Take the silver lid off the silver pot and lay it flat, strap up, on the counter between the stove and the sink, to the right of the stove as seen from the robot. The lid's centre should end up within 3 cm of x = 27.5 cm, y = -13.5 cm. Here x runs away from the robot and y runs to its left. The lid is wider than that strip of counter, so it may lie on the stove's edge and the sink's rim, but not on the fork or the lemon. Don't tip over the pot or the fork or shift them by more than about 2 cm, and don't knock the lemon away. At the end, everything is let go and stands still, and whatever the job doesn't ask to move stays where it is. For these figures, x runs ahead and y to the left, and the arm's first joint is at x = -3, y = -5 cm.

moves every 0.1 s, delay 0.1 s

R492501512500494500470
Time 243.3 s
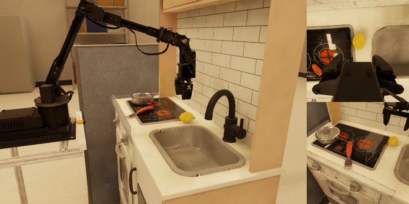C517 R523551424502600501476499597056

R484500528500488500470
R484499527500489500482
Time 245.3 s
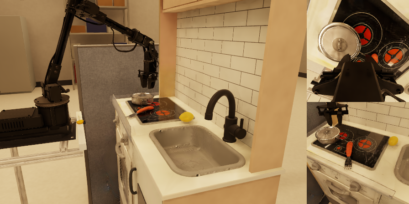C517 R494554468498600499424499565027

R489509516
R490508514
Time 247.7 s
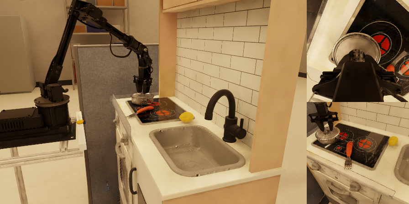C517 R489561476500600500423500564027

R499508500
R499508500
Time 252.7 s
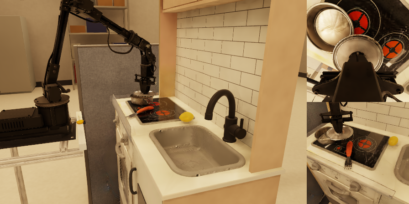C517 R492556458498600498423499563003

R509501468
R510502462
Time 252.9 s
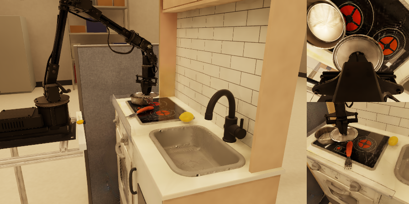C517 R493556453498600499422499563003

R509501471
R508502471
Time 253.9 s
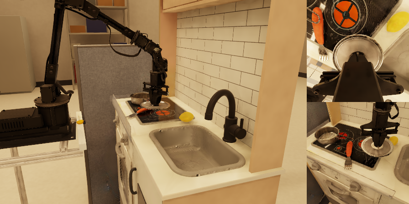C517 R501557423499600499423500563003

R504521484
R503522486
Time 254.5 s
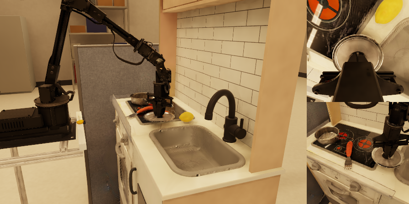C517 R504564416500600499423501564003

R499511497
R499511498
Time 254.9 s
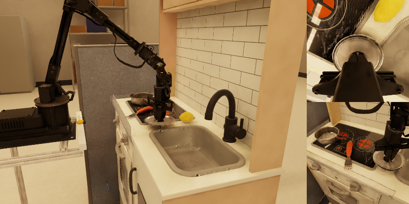C517 R504567415500600499423501564003

R498512500
R499508500
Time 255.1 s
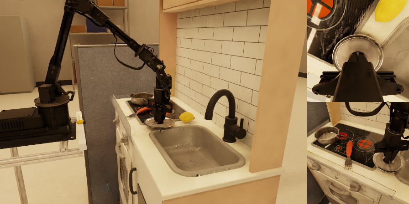C517 R504568414500600499423501564003

R498506500
R498505500
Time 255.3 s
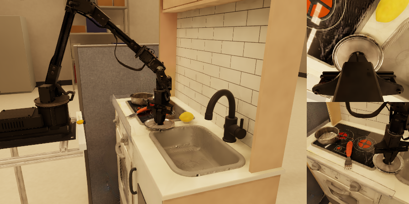C517 R504569414500600499423501564003

R498505500
R498504500
R498504500
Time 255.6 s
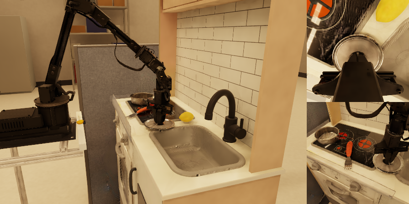C517 R504569414500600499423501564003

R499503500
R500502499
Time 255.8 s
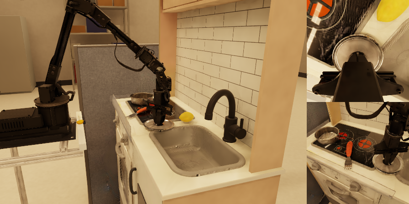C517 R504570414500600499423500564003

R499502499
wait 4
R500501500500500501530
R500500500500500501530
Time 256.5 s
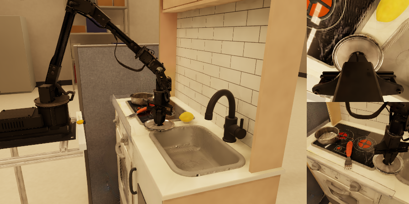C517 R504570414500600499423501564007

R500497500500500501521
R500494500
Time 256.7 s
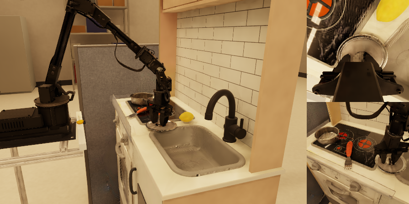C517 R504570414500600499423500564029

R501481500
R501469500
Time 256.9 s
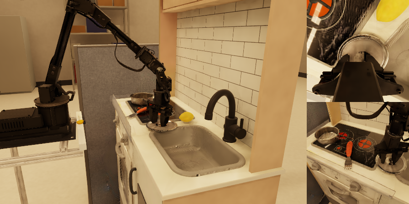C517 R503570414498600499423499564031

R502456500
R505448501500500496500
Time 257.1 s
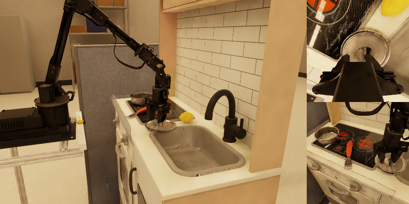C517 R501565414494600499423496564031

R505463501500500495500
R504482501500500496500
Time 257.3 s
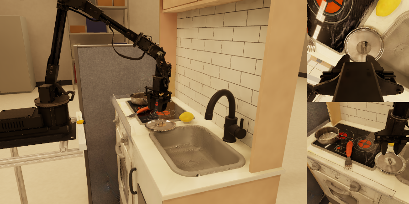C517 R502557414496600500423497564031

R501493501
R501494500
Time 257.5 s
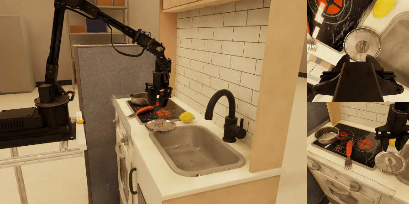C517 R503556414497600500423498564031

R501494500
R501494500
R501495501
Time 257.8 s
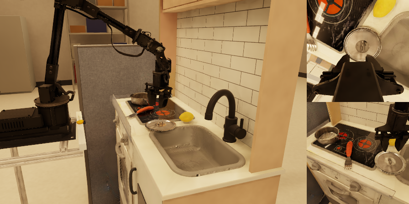C517 R503555414497600500423498564031

R501496501
R501498500
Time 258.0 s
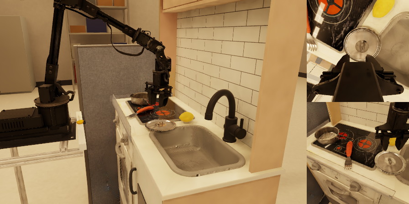C517 R503555414498600500423498564031

hold
hold
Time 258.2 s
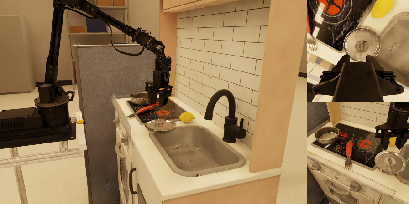C517 R503554414498600500423499564031

hold
hold
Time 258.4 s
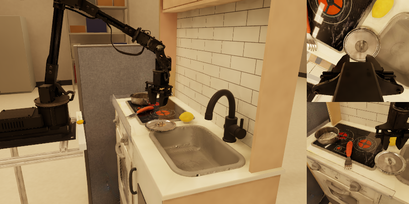C517 R503554414498600500423499564031

hold
hold
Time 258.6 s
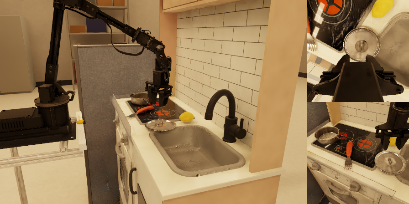C517 R503554414498600500423499564031

hold
hold
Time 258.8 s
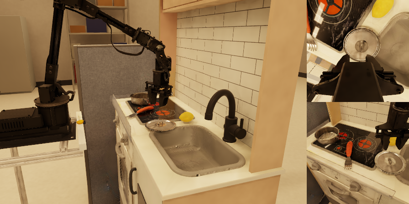C517 R503554414498600500423499564031

hold
hold
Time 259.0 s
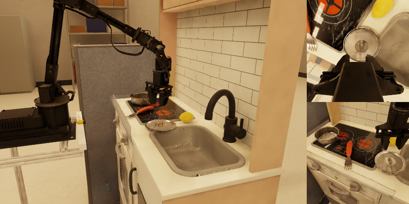C517 R503554414498600500423499564031

hold
hold
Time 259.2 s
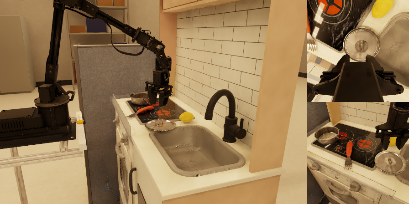C517 R503554414498600500423499564031

done
